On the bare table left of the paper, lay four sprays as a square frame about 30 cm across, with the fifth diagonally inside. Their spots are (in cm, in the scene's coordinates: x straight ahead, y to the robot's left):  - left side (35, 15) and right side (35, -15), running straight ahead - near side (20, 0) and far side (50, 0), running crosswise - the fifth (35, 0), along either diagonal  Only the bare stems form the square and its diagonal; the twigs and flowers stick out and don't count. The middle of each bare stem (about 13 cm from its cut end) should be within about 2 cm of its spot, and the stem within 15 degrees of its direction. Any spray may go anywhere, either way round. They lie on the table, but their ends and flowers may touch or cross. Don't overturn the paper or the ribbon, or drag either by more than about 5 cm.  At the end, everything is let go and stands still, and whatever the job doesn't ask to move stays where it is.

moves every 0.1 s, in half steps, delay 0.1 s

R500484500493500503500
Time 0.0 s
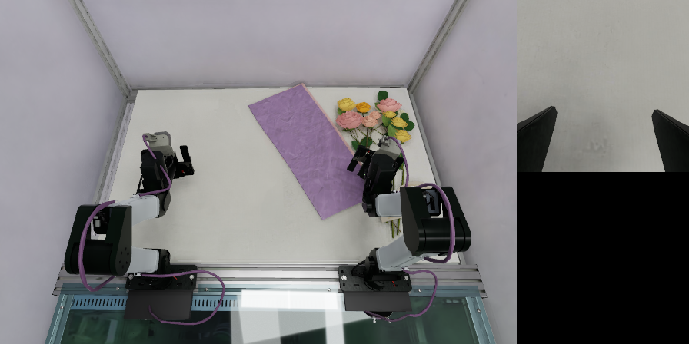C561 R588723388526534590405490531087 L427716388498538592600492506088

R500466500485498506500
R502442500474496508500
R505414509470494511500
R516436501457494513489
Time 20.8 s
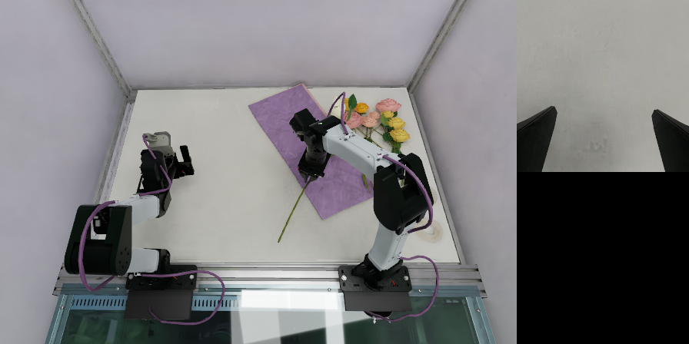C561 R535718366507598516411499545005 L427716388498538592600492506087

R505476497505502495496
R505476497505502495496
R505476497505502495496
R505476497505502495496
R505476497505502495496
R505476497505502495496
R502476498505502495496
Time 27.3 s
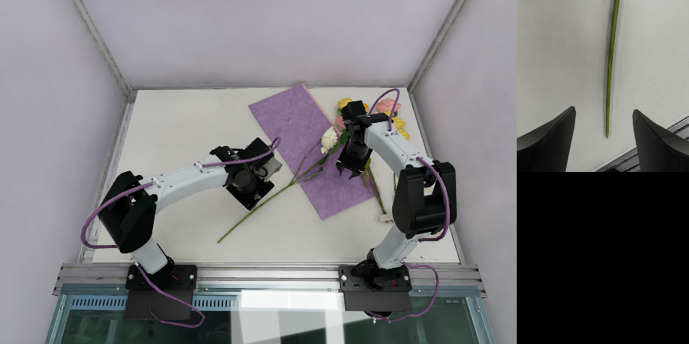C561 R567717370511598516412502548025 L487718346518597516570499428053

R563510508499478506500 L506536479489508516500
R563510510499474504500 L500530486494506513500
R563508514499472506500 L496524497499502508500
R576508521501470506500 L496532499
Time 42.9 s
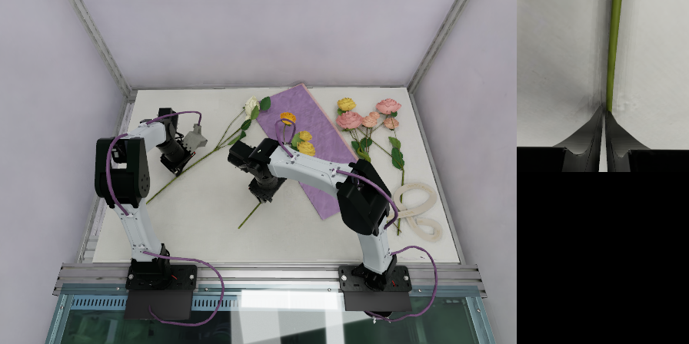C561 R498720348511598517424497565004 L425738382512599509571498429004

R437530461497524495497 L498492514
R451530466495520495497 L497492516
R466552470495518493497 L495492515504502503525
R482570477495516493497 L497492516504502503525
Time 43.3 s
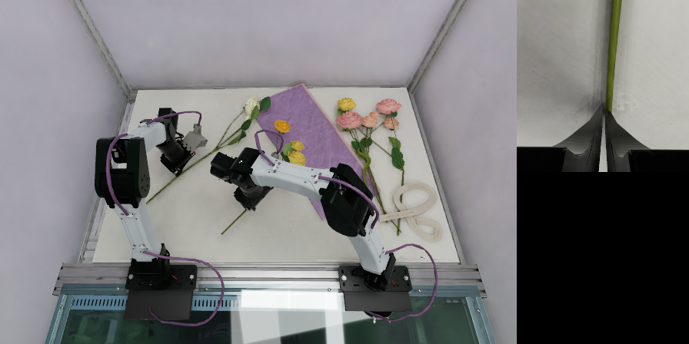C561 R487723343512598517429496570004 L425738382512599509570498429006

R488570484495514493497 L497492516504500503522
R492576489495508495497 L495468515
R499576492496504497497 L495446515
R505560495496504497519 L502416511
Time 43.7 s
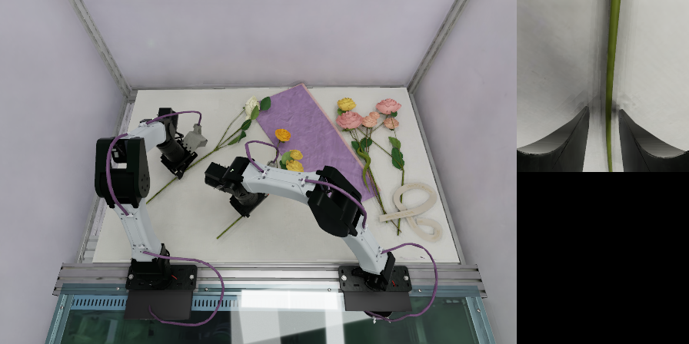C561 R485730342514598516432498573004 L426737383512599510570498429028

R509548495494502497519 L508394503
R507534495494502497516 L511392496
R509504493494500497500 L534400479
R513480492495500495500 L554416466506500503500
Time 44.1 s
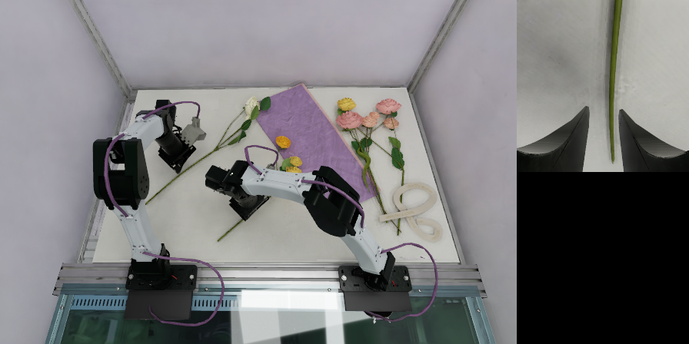C561 R484733342513598516432497574021 L426727384512599510570498429028

R523452494495498495500 L566438456504500503505
R531426497495496495500 L565456452502500502505
R539414498495494495500 L548470453
R564424506494488497500 L541476458499494504500
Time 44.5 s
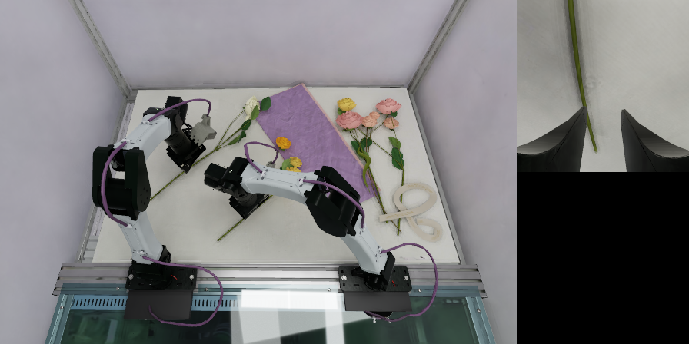C561 R485727342515598516432498573021 L437722378514599510567498425032

R587442514496480497500 L539474462501492504500
R610466522494476497500 L541470462503492505500
R593486515495478495500 L531470471505494505500
R582498518496474497500 L531470473505494505500
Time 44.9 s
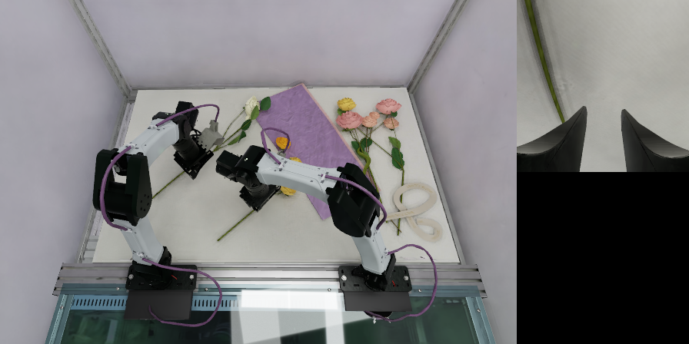C561 R495719344514598516428499570021 L442722374514599508567497426032

R578502519498470500500 L531474473505494505500
R592504519498468500500 L536474467505494505500
R576498521500474502500 L529474474505494505500
R573494526499472504500 L530472477508494503506
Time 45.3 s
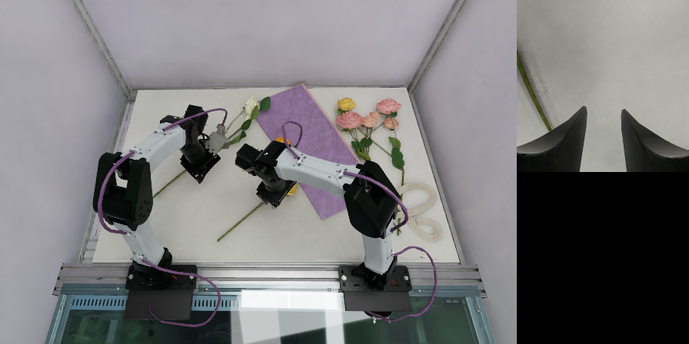C561 R508719347514598515422501562021 L448722369513599507567497426032

R573498522500470502500 L530474479508492503506
R590504521498466500500 L537474472507494505505
R574504516498472502500 L528476478508494503500
R574500518498472502500 L532474479508494503500
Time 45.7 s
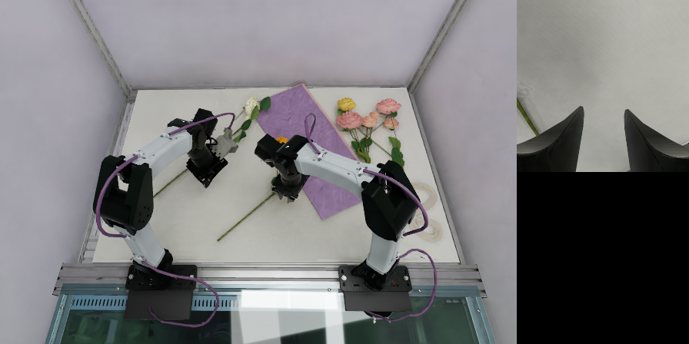C561 R519718351512598517416501554021 L453721366513599507566497425038

R574502518497468504500 L530476479508492503500
R587506516495466503500 L536474476510492504500
R571506512495472503500 L530476479510494504500
R569504511497470504500 L532476479510494502505
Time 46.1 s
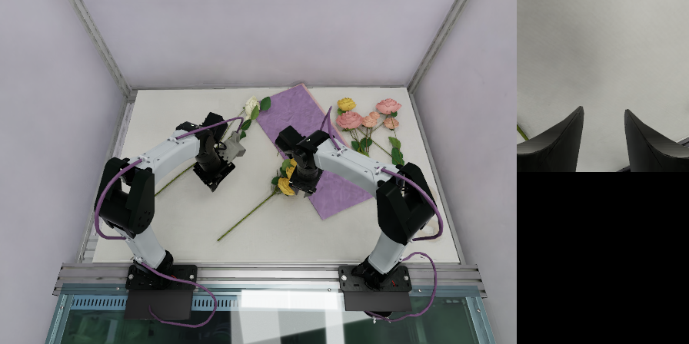C561 R531718355511598517411502546021 L459721362512599507566497425038

R567504513497466506500 L532474481510494502505
R581508513495464505500 L538476480510492502500
R567506513497472506500 L531476485510494502500
R565504513497468506500 L533476481510494502500
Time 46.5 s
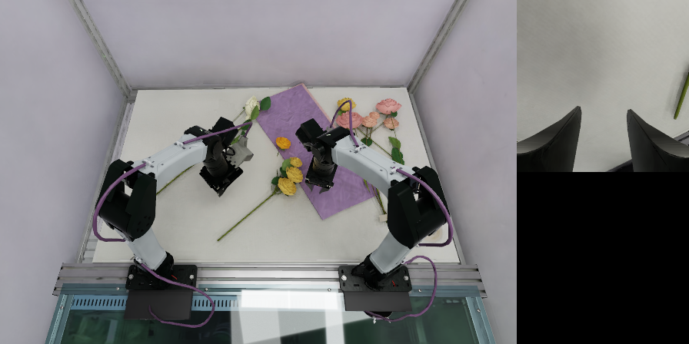C561 R543717358509598518407502537021 L464720358512599506566497425042

R565506511497466506500 L533474483510492502500
R579506515497462508500 L538474478510492502500
R565508511497470506500 L531474485510494500500
R563506512499468506500 L533474483510494500500
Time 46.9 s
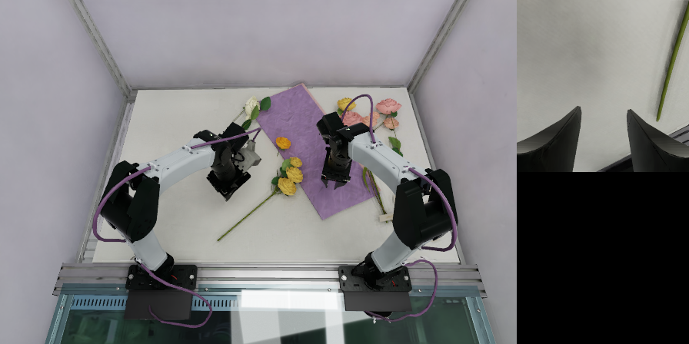C561 R554717361507598517404502528021 L470720354511599506565497424042

R563506512499464506500 L535472485510494500500
R576506517499464508500 L541472482510494500500
R565506513499470508500 L536472488510494500500
R563506514501468508500 L538472488510494500506
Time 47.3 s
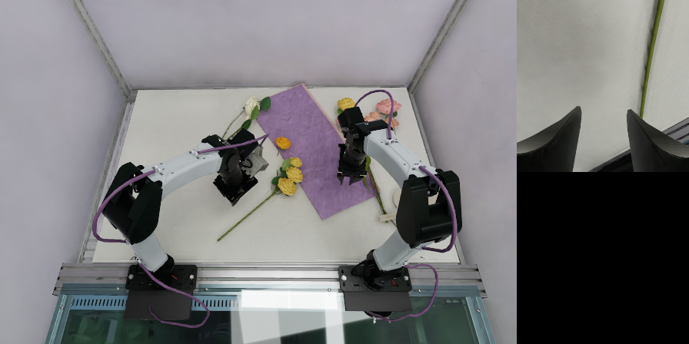C561 R568717364505599516402503517021 L476720349511599505564497423042

R560506518501464508500 L542472489511492498506
R573504524501462508500 L549474486512492500505
R561504524503470507500 L542474493510494500500
R560508530503468507500 L541492495510494500500
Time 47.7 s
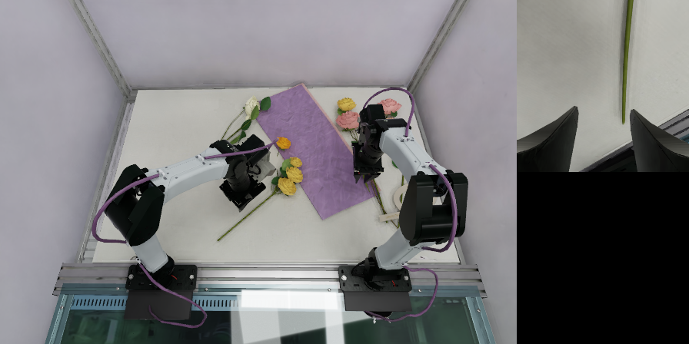C561 R579716366503599516400502507021 L482720345512599506564497423048

R562514530501466506500 L537508496510492500500
R569518534501464508500 L537524494508492501500
R558516530501470508500 L533522497510492502500
R543528523503472509500 L522526500508494501500
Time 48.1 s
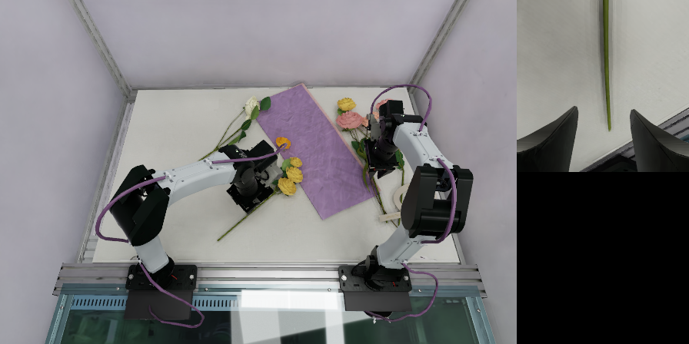C561 R590717369502599515400502496021 L487722343512599507564497423048

R527538521503476509500 L509526506508492501500
R521544522503478509500 L505526509508494501500
R521548520503482509500 L505524509508494501500
R518542515503486509500 L505518509508496501500
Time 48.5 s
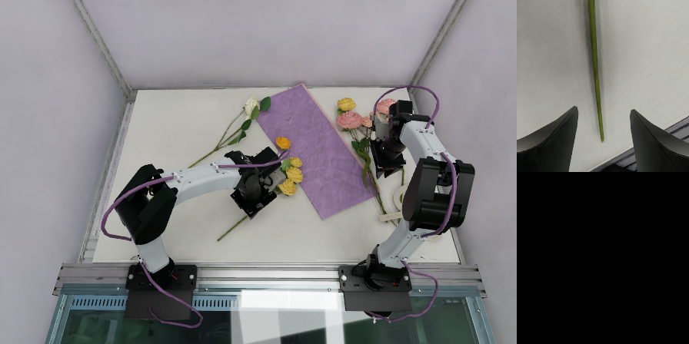C561 R594720371500599515401502488021 L487726342512599507565497424048

R508538511505488509500 L505508509508496501500
R501538506505492509500 L505502509508496501500
R495540503503494509500 L503500509508496501500
R494544499501494508500 L501500506508496503500
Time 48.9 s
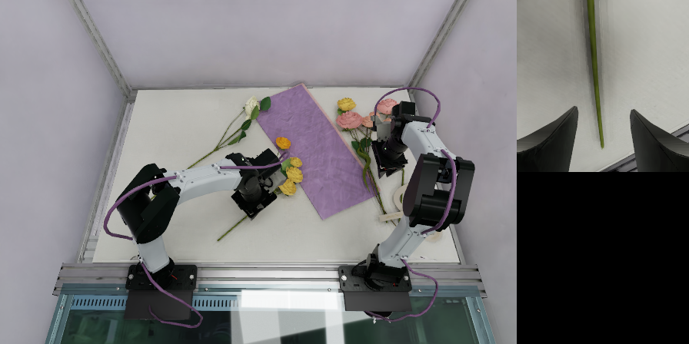C561 R596723373500599516401503485021 L488728342513599507565497424048

R494544499500494510500 L501500506508496503500
R494544497500494510500 L499498506508496503500
R494540497498496510500 L499498506508494503500
R494534497499496508500 L499498506506494503500
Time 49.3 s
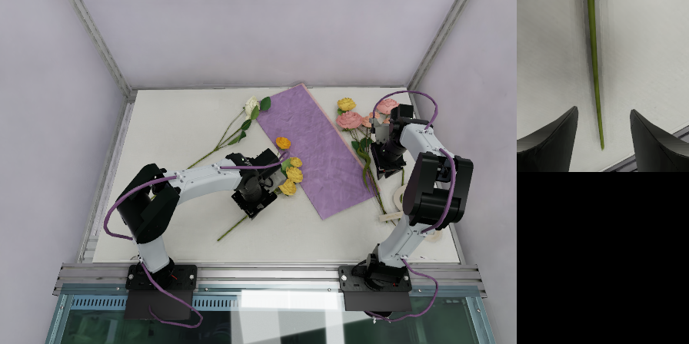C561 R596726373500599516401503484021 L488728343513599508565497424048

R494528497501496508500 L499498506506496503500
R494524497501496508500 L499498506506496503500
R495524495499496508500 L501498504506496503500
R495522495499496508500 L501498504506496503500
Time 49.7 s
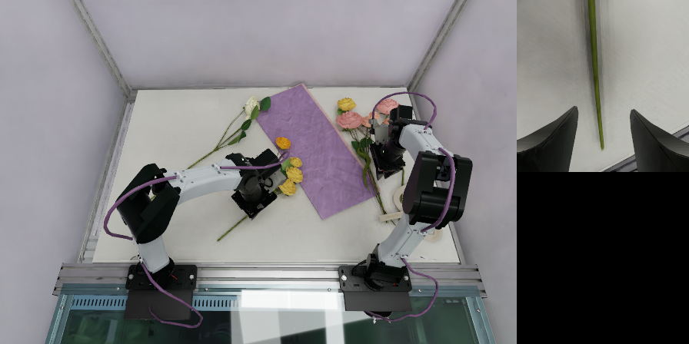C561 R596727373500599517401503484021 L488728343513599508565497424048

R495522495499496508500 L501498504506496503500
R495522495499496508500 L499498506506496503500
R495522495499496508500 L501498504506496503500
R495522493499496508500 L499498506506496503500
R495516493499498508500 L499498506506496503500
R496508497 L499498506506496503500
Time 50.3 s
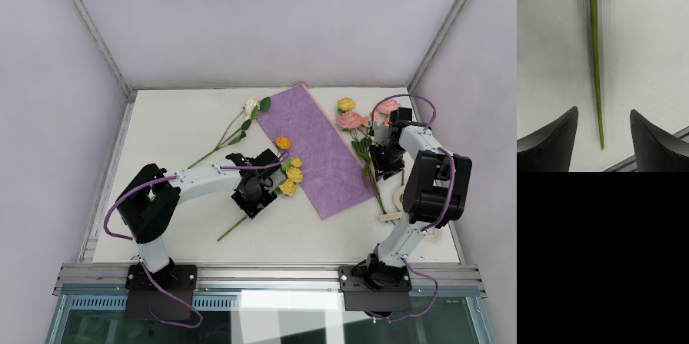C561 R596729373498599516401501483021 L488728343512599508565498424048

R497502504 L499498506506496503500
L499498504506496503500
L501498504
L501498504
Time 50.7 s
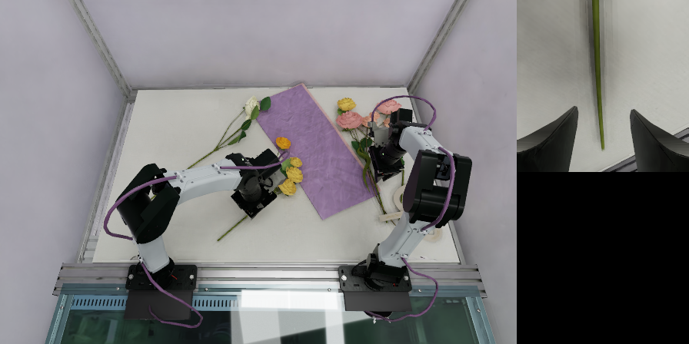C561 R595730373496599516401499483021 L488728343512599509566499425048

L501498504
L501498504
L501498504
L501498504
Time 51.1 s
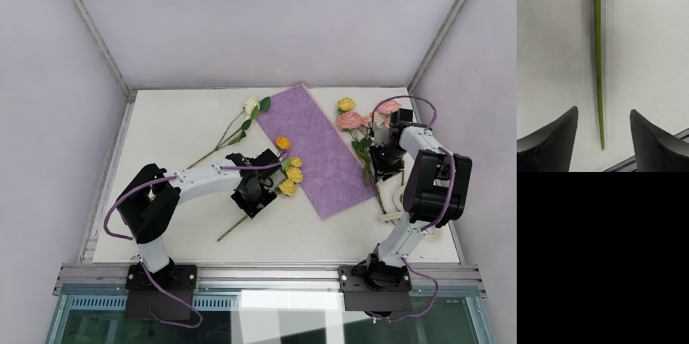C561 R595730373496599516401499483021 L488728343512599509566499425048

L501498504
L501498504
L502498502
hold
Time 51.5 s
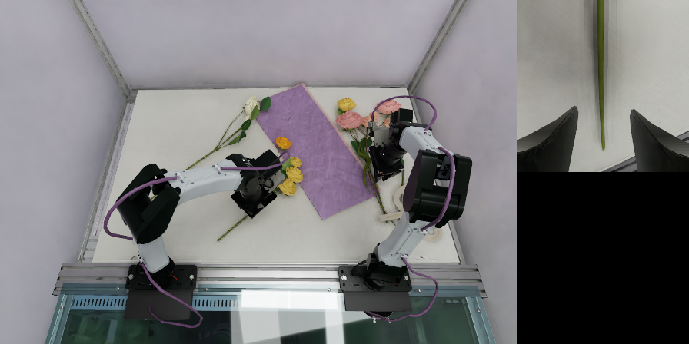C561 R595730373496599516402498483021 L487728343510599511567501426048

L504498501
L504498501
R500508500 L494512497500502498479
R498518500 L487524496500504498479
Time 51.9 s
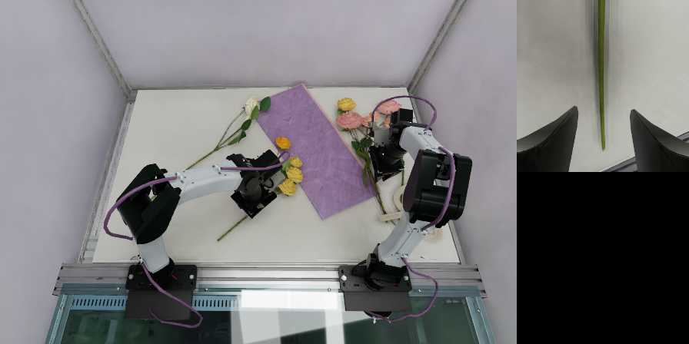C561 R595730373496599516402498483021 L487728343510599511567501426046

R498528498 L485542493498504498484
R499536496 L487548494
R498536498 L498544500501506496500
R500532502 L503544505501506496500
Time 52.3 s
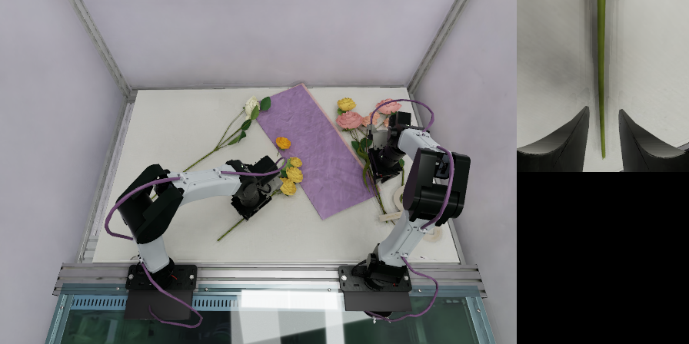C561 R595734372495599515402498483021 L485734342510599510567501426028

R499526504 L503538505501506496500
R499520504 L501534504501506496500
R499518504 L500526502501506496500
R499520504 L500528502501504496500
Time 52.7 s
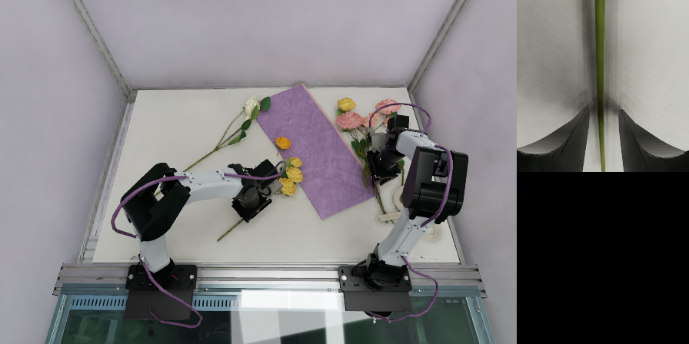C561 R595736372495599515402498483021 L485737342510599510567501426028

R499520504502500498479 L500528502501504496472
R499520504502500498479 L500528502501504496472
R503518505503500496487 L497528506502504500482
R509520506503500492500 L491528507
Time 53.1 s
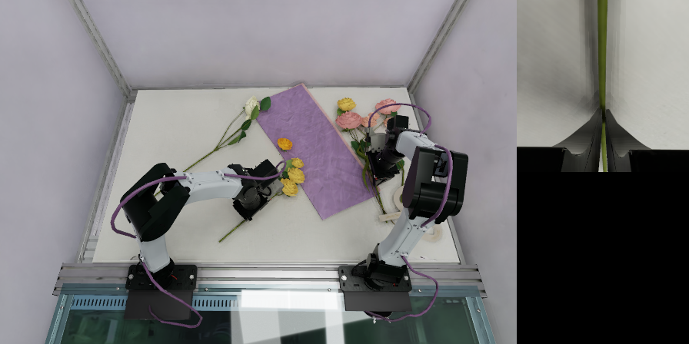C561 R593736372492599515402495482004 L487737341512599509567499425004

R509520506503500492500 L491528507
R510520504503500492500 L491528507
R509516506503500492497 L491526507
R509512506503500492497 L491522507
R509498506511502494497 L491500507
R509484508519502495497 L491478507
R506478523521502495497 L489450508
R505474541521502497497 L488420510
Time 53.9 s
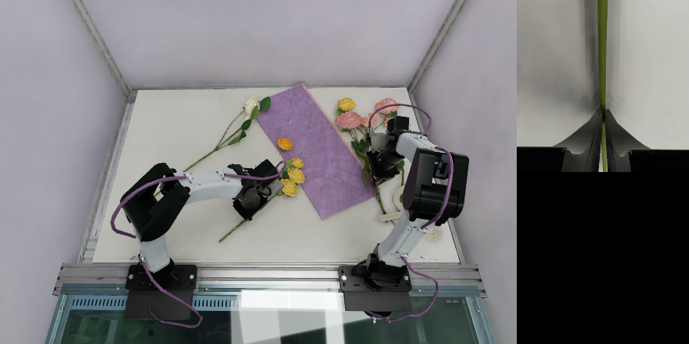C561 R594736372493598519402496482004 L486737341511599509567500425004

R503472555519500497497 L492398511502506500497
R499460571519500497497 L481390531505510497497
R492450586520502499497 L462396544505514497497
R488448583516502501497 L445410552504518501497
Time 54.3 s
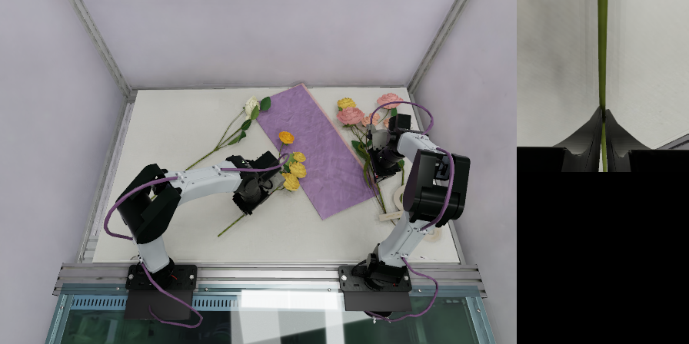C561 R595733378494597525402499482004 L486726345511599511566501425004

R475432555510502502497 L436434556502522502497
R464420524502504502497 L436452558502528502497
R459404505498506502497 L437462565502532500497
R466420496498506502497 L453468549502528498497
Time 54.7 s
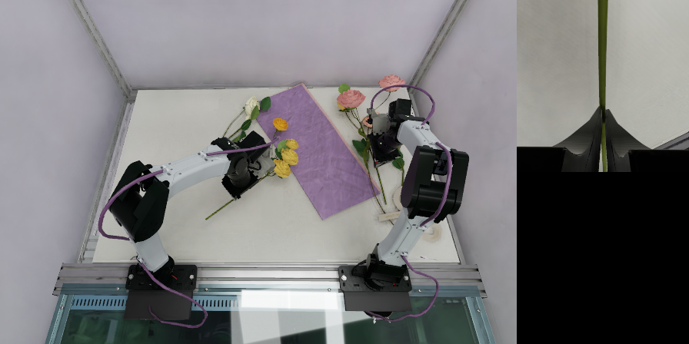C561 R592725386494596528402499482004 L476721355509599512561504421004

R452430486498512500497 L459474550502530498497
R434442471498520500497 L461480552500532498497
R414442466498526498497 L451484565500532498497
R433448475503522496497 L461488552498526498497
